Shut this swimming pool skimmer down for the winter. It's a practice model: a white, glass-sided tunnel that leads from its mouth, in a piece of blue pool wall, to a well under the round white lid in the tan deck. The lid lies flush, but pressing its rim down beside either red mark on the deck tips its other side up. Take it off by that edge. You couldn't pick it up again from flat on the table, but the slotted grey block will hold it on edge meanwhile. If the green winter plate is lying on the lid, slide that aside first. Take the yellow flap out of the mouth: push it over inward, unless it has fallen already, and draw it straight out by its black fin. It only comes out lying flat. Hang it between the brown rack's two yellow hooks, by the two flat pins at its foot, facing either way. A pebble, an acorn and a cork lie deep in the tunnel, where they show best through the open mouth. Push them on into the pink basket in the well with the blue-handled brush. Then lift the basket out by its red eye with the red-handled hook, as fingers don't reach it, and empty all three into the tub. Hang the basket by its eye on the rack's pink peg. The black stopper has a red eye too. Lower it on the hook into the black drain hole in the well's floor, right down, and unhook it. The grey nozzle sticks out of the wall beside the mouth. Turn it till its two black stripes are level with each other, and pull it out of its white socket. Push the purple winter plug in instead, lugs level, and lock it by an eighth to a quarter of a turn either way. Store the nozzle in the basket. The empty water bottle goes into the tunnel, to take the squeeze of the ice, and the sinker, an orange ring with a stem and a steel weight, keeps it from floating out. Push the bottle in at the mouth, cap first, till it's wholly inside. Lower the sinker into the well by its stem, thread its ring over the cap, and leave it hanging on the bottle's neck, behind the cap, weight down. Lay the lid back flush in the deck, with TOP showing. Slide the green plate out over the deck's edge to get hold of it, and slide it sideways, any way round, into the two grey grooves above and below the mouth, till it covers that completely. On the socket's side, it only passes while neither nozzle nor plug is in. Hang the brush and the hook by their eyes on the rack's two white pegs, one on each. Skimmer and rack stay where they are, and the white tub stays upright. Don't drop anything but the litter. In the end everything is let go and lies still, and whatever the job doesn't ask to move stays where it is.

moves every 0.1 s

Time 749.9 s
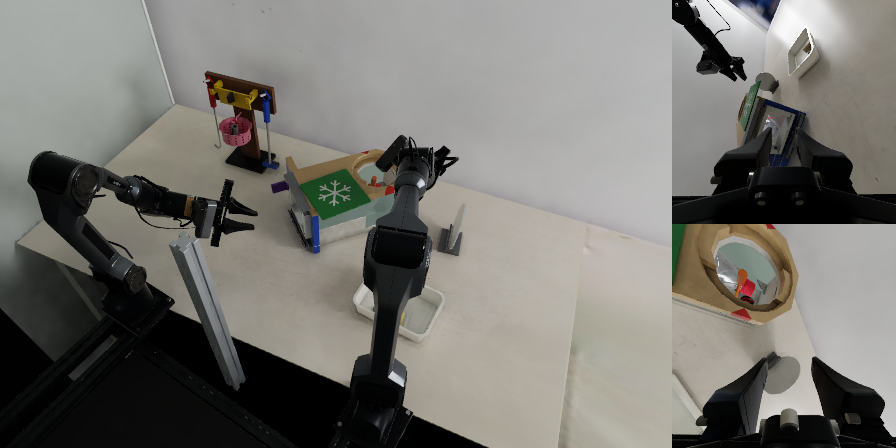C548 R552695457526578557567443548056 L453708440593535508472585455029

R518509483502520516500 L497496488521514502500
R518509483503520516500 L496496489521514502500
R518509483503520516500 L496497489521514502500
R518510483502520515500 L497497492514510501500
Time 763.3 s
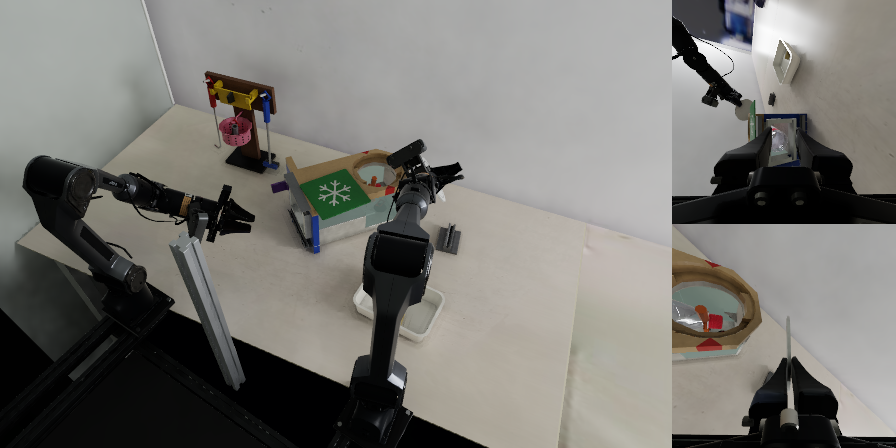C548 R554694461530556577581443510004 L452707436593537500463592485030

R480485513511481484498
R481485512511481483498
R481486511510481484498
R482486510510480484498
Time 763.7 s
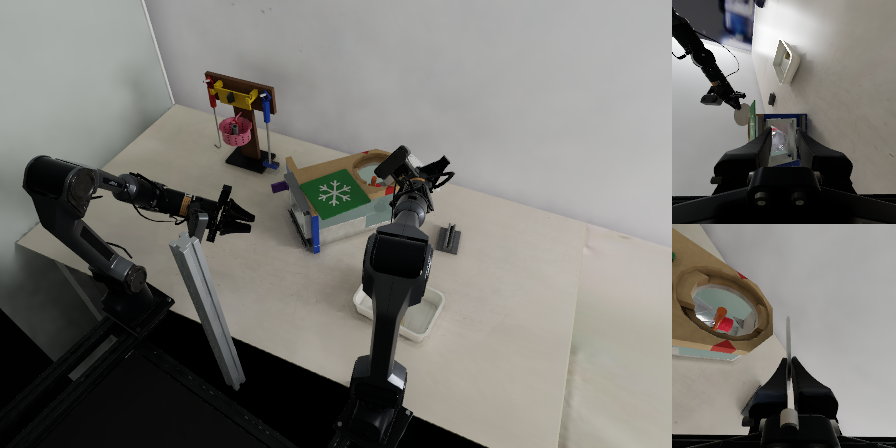C548 R549693464521545587566428521004 L452707436593537500463592485030

R482487509509480485498
R484488507509480486498
R484489506508481487498
R484492506508480487498
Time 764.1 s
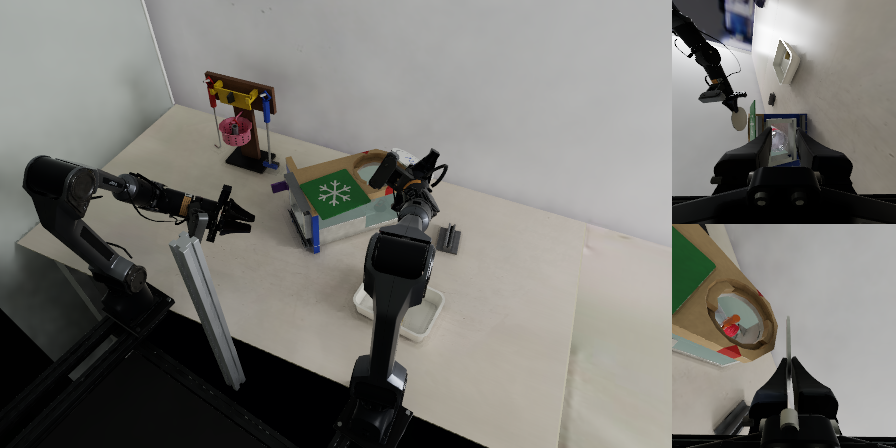C548 R543690466507534594547416527004 L452707436593537500463592485030

R484494505507480487498
R485496504506480487498
R485497503506480487498
R486497502506479487498
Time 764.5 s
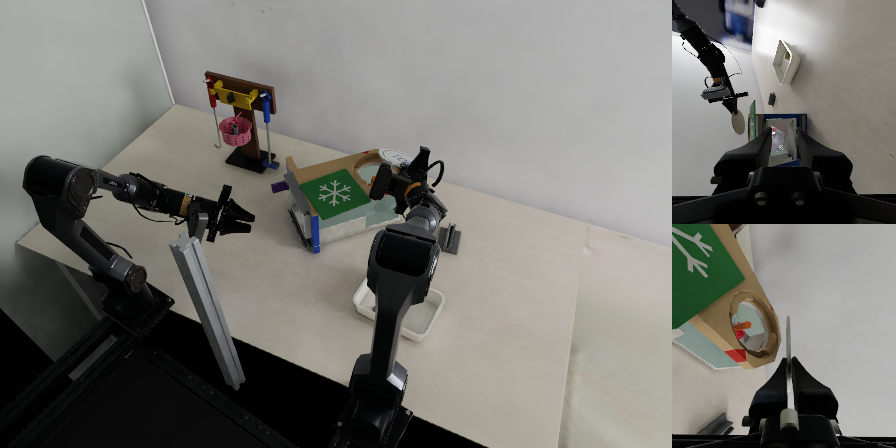C548 R539690466489530595528409531004 L452707436593537500463592485030

R486497502506479487498
R487497502505479487498
R487499501505480488498
R489500500504482489498
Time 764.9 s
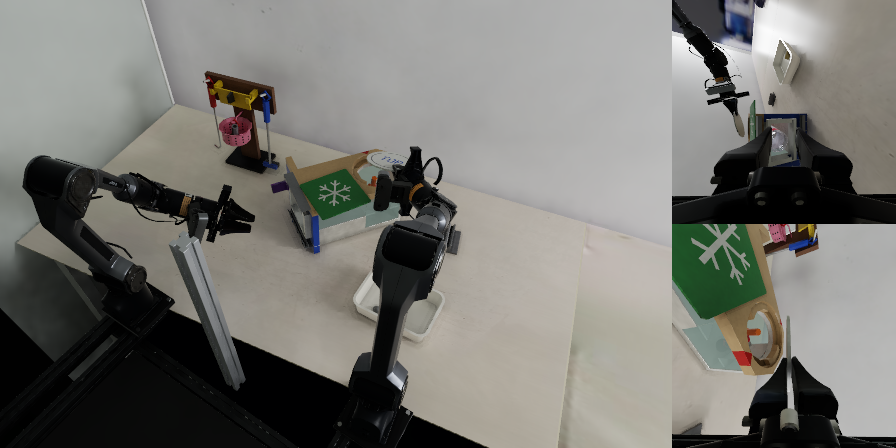C548 R535691465471528591507405532004 L452707436593537500463592485030

R491500500503485491498
R493500500503487493498
R494501500503488493498
R495502500503488493498
